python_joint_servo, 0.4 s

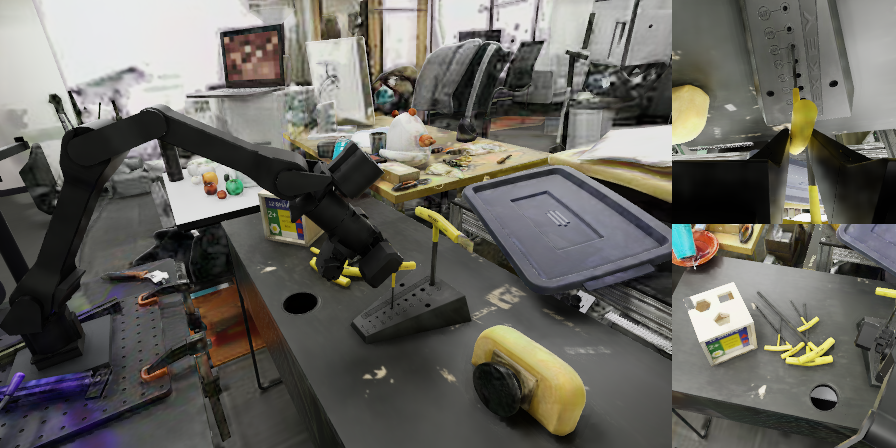R joints -22 126 96 -21 -6 174, 533 -202 122, 62 -15 -77, 25 97 1, 10. Camera 212 -640 464, 41 81 -43, 87 -48 -8
arm.servo_j([-0.391, 2.197, 1.677, -0.363, -0.098, 3.042])
arm.gripper.move(0.010)

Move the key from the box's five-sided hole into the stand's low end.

arm.servo_j([-0.394, 2.168, 1.665, -0.383, -0.100, 3.042])
arm.gripper.move(0.038)
